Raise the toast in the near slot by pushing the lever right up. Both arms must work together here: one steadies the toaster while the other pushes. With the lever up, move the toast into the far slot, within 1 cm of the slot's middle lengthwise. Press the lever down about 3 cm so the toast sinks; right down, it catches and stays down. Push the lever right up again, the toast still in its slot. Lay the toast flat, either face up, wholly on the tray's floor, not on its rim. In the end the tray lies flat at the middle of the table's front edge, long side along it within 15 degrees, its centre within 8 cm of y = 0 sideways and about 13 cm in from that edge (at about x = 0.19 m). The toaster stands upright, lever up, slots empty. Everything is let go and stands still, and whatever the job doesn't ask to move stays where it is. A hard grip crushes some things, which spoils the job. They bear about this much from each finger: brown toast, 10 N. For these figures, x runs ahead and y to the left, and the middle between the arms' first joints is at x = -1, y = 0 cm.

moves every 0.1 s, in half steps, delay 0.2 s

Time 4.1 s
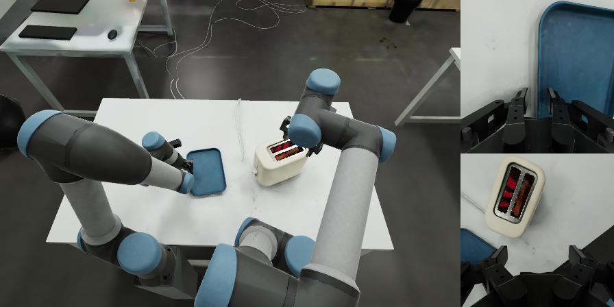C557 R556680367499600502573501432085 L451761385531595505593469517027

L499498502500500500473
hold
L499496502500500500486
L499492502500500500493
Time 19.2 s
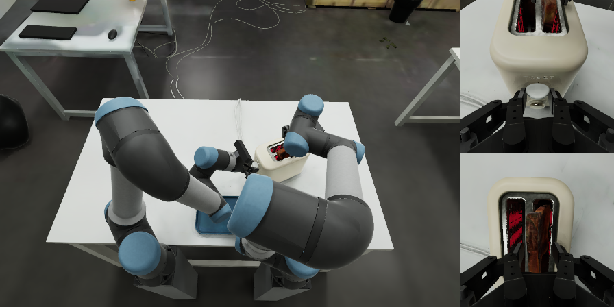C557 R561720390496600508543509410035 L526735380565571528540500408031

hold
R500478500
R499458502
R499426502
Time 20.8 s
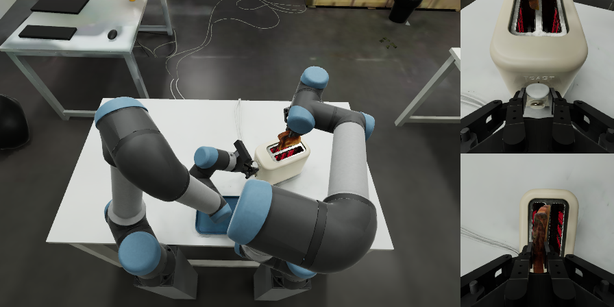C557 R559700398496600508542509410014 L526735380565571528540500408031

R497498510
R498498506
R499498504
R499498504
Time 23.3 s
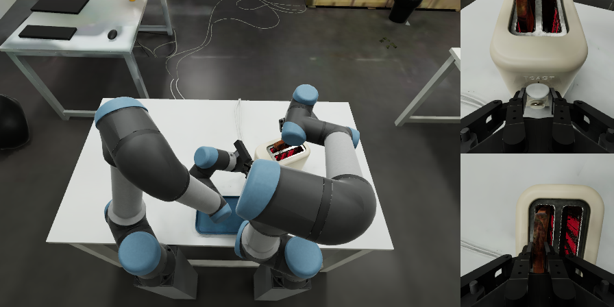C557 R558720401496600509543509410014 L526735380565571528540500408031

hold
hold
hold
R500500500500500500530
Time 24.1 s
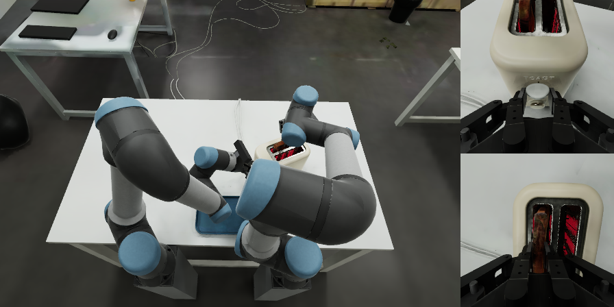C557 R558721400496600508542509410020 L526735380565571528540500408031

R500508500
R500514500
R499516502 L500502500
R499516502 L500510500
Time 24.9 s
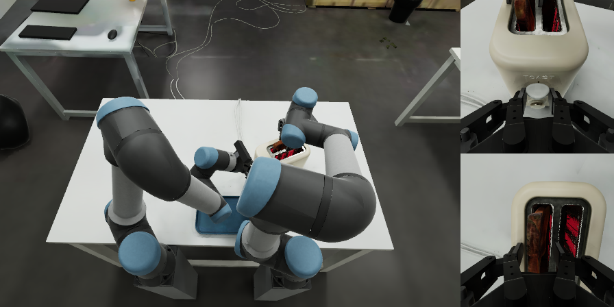C557 R558723400496600508542509410044 L526736380565571528540500408031

L500542500
L500534500
L498526499
L498516499
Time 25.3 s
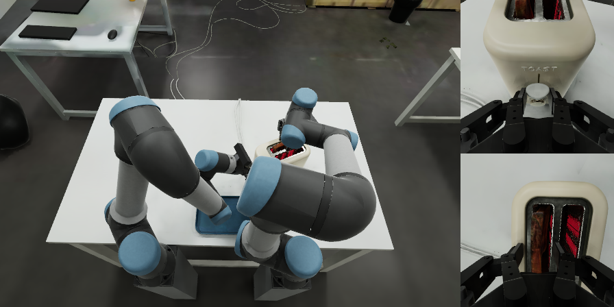C557 R558723400496600508543509410044 L526741380565571528540500408031

L498510499
L498506499
hold
hold
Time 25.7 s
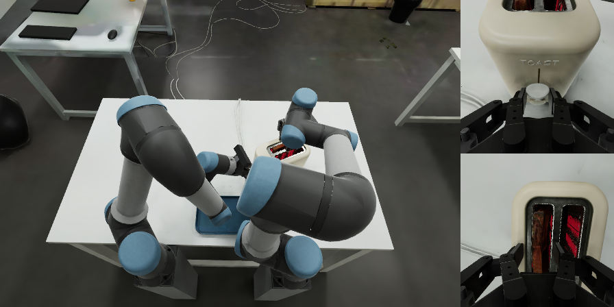C557 R558723400496600508543509410044 L526743380565571528540500408031

L498498499
R501502498 L498492499
R501504498 L498480499
L498468499
L498458499
L498454499
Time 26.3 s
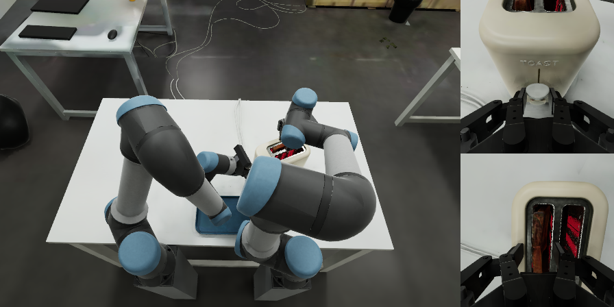C557 R558723401496600508543509410044 L526742380565571528540500408031

L498458499
L498464499
L498474499
L498482499
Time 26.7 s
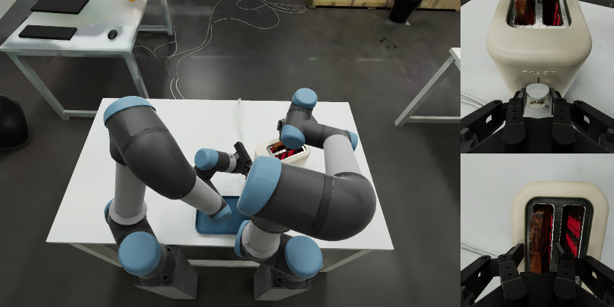C557 R558723401496600508543509410044 L526737380565571528540500408031

R501494498 L498490499
R501486498 L498496499
R501482498
R500476500
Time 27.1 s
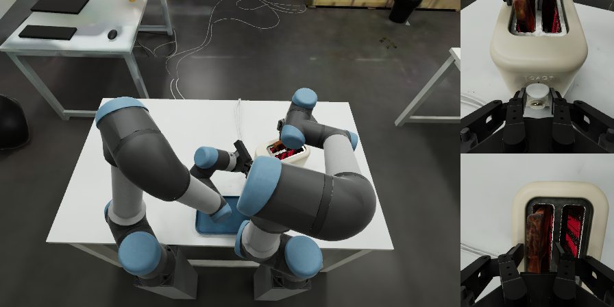C557 R558723400496600508543509410044 L526735380565571528540500408031

R500478500
R501480503
R501484503
R501486504
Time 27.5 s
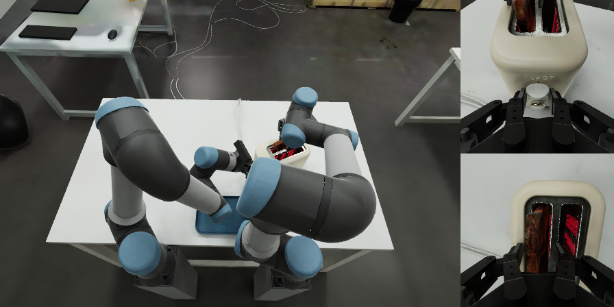C557 R558722400496600507542508410044 L526735380565571528540500408031

R501488504
R501488504
R501490504
R501492503
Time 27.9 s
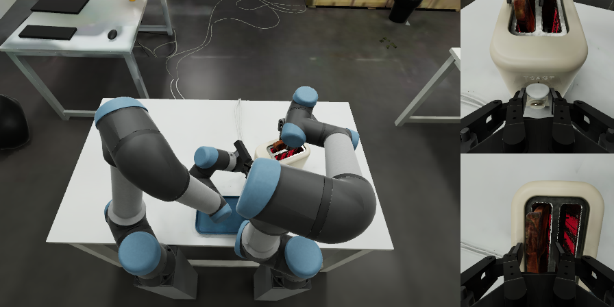C557 R558722400496600507542508410044 L526735380565571528540500408031

R501496503
hold
hold
hold
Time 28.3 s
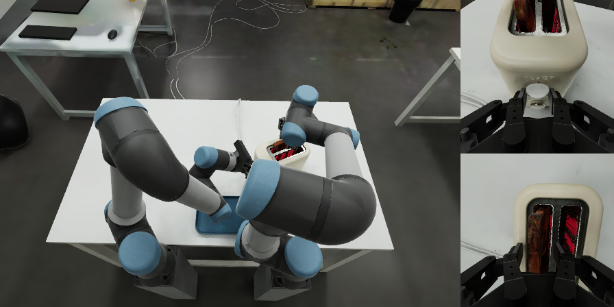C557 R558720400496600508542509410044 L526735380565571528540500408031

hold
R501502498500500500470 L502498501500500500517
R501500498500500500470 L500498500500500500517
R500500500500500500470 L500498500500500500517
L500498500500500500517
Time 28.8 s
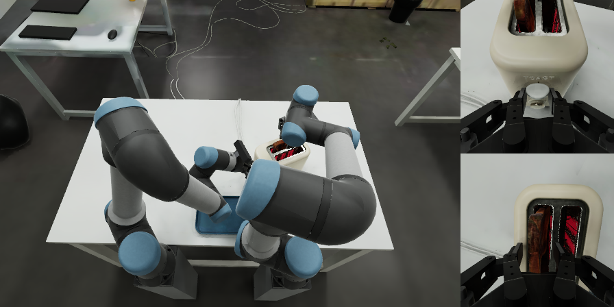C557 R558720400496600508542509410044 L526735380565571528540500408031

R500500500500500500483 L489488496500500500510
R501500498 L478476491
R500488500 L457454482
R500476500 L440436472
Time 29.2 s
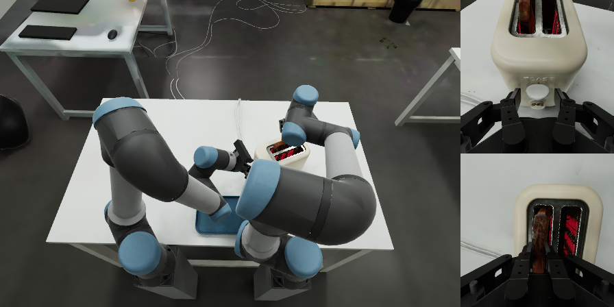C557 R558720400496600508542509410014 L526734380565571528540500408048

R500446500 L428426469
R499416502 L423422465
R499390502 L434434470
R499372502 L445446474
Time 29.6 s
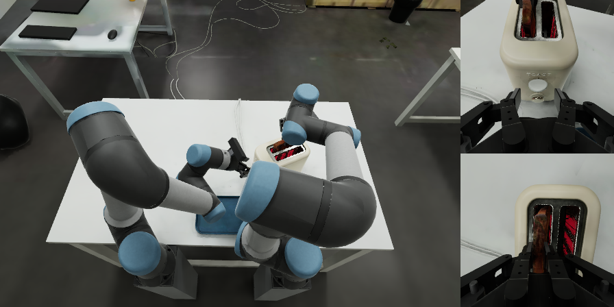C557 R558718400496600508542509410014 L519727377565571528540500408048

R499376502 L464466482
R497384501 L476480488
R497410501 L487492494
R497434501 L493498496
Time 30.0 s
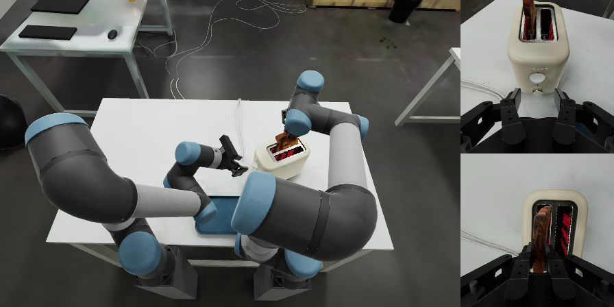C557 R558704401496600508542509410014 L513720374565571528540500408048

R497458501 L497502497
R499474502 L497504497
R499486502 L498504499
R499492502
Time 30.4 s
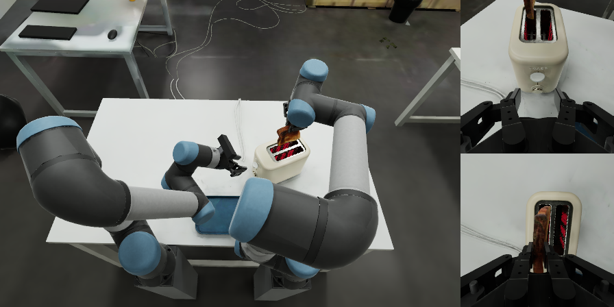C557 R558696401496600508542509410014 L512719374565571528540500408048

R499494502
R500496500
R498496499
hold
hold
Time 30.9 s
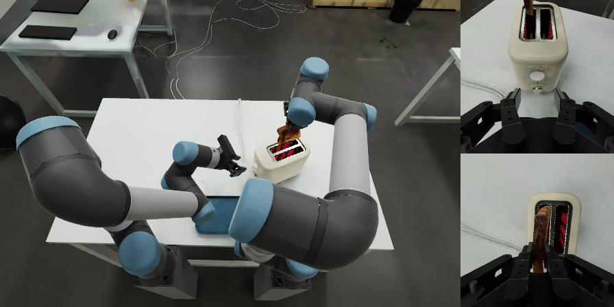C557 R558694401496600508542509410014 L511719374565571528539500408048

R492496493496502499500 L489494503
R485494489492502498500 L477488507
R462486469482506496500 L443468515
R440478451473510493500 L410452524
R406476426457516490500 L369430536
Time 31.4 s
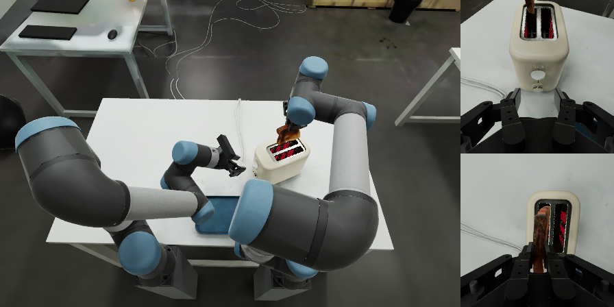C557 R557694400496600507542508410014 L510719374565571527540500408048

R379474405445520487500 L337414544
R353488382434526483500 L317402548
R333500365425528480500 L303396550
R320524354419530478500 L315400548
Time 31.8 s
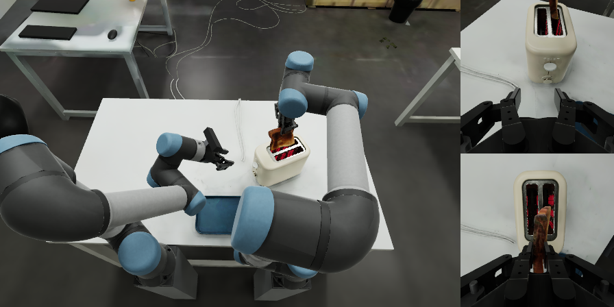C557 R547691392499600491537492407014 L496712378564572527539499408048

R314546348415532477500 L327406543
R317568351417530478500 L359422535
R323586357421530479500 L388434527
R341612367428526481500 L423452517
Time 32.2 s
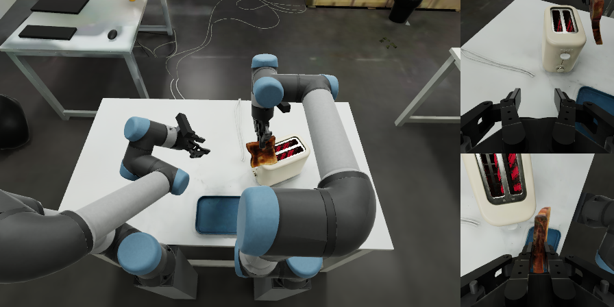C557 R526693376504591460523460411014 L474701384564572527539499408048

R357634375436524484500 L450466511
R382666382445520487500 L473478506
R404692387456516488500 L486486504
R430704398467512492500 L493490502
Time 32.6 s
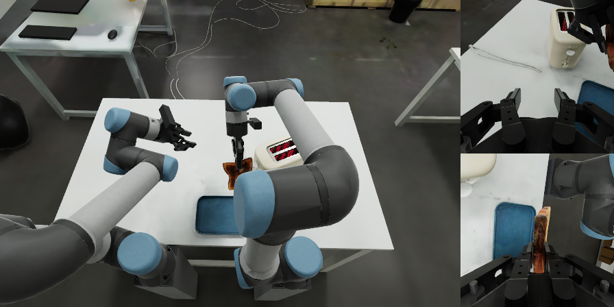C557 R506705360504575434510434426014 L463695387565571527540499408048

R450706406477508495500 L497492501
R470682423484506497500 L499494502
R483658436490504497500 L499494502
R492618453494502498500 L500496500
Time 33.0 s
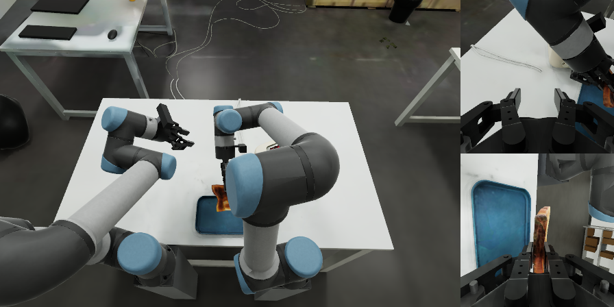C557 R496727348503564423504423436014 L462695387565571527540499408048

R496584465
R499554477
R501532484
R501520490
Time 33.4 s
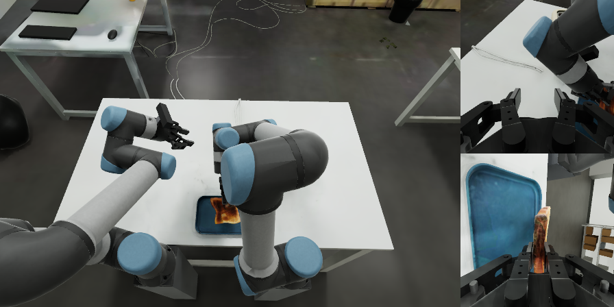C557 R494743343503562422502422438014 L462694387565571528540500408048

R501512492
R500510494
R500508494
R500506494
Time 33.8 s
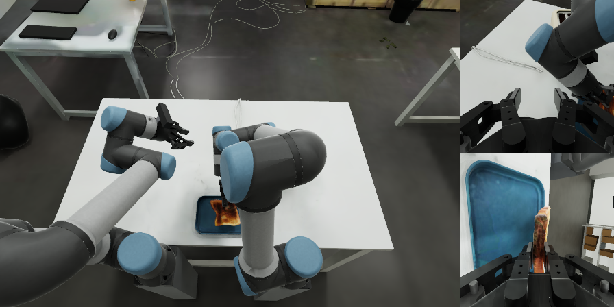C557 R495745342503562422502422438014 L462694387565571528540500408048

R500504494
hold
hold
hold
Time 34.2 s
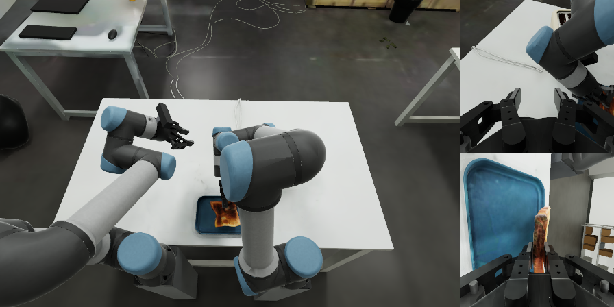C557 R494746341503562421502421438014 L462694387565571528540500408048

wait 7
R501508503
R501516503
R501532503
R501546503
R502546501
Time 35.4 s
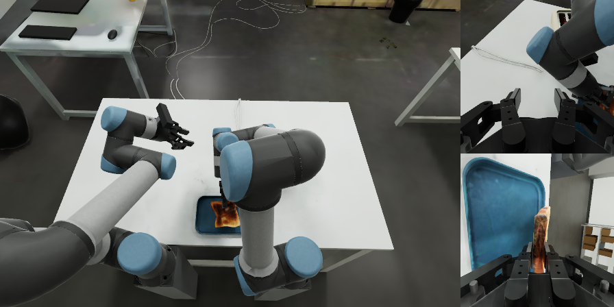C557 R494747341503562421502421438014 L462694387565571528540500408048

R502542501
R503530499
R503520499
R503512499
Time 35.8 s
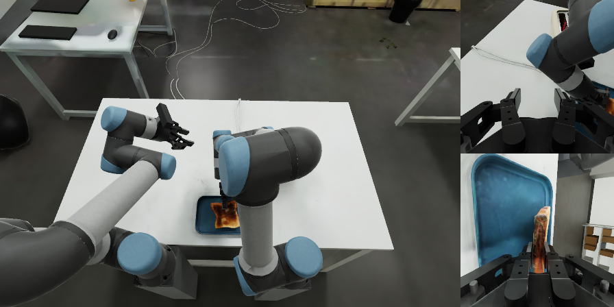C557 R494751341503562422502422438014 L462694387565571528540500408048

R503508499
R503506499
R503504499
hold
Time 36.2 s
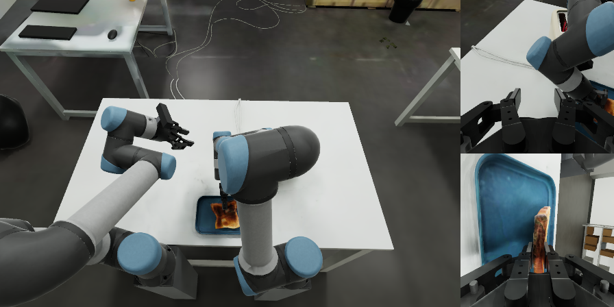C557 R494753341503562422502421438014 L462694387565571528540500408048

hold
R502500501500502500522
R502498501500502500522
R499498502500502500522
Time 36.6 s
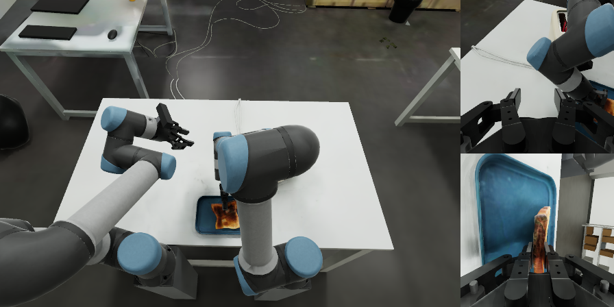C557 R495753341503562421502421438014 L462694387565571528540500408048

R499498504500500500522
R500498521500500500510
R499496537
R499496554
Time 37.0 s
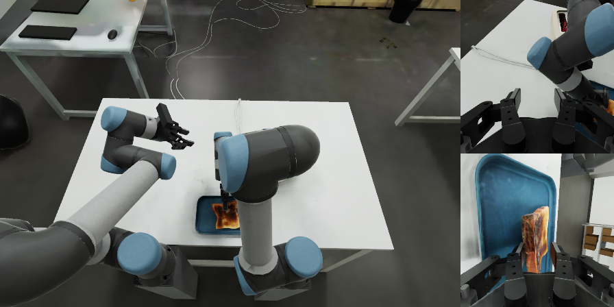C557 R495753341502561421502421439036 L462694387565571528540500408048

R501496568
R501476570
R500456565
R500418559
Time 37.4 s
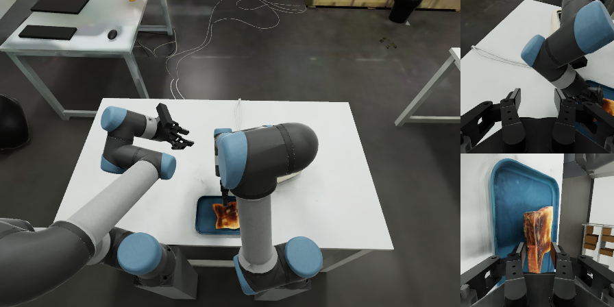C557 R495753346502561421502421439036 L462694387565571528540500408048

R499386554
R501370549
R501362544
R500386534
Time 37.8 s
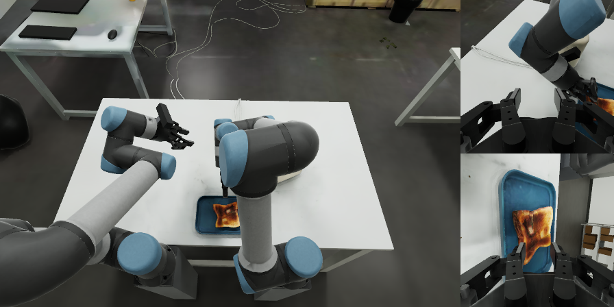C557 R495745353502561421501421439036 L462694387565571528540500408048

R500410525
R499440516
R499464510
R499478508
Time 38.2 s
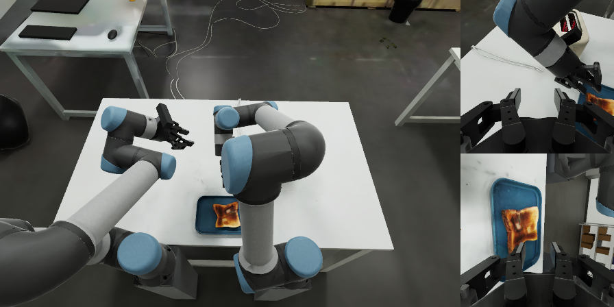C557 R495732357502561421501421439036 L462694387565571528540500408048

R500488506
R501490504
R499492504
R499494504
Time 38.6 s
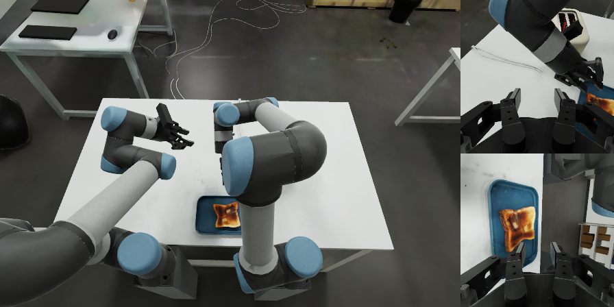C557 R495729358502561421501421439036 L462694387565571528540500408048

R499496504
hold
hold
hold
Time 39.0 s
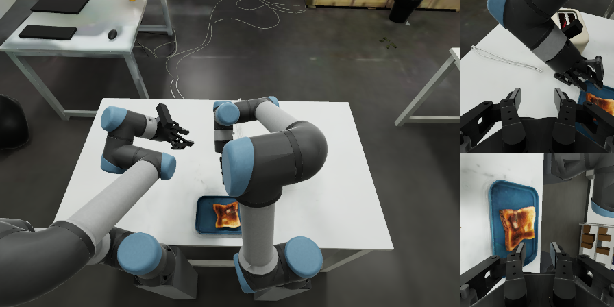C557 R495728359502561421502421439036 L462694387565571528540500408048

hold
hold
hold
hold
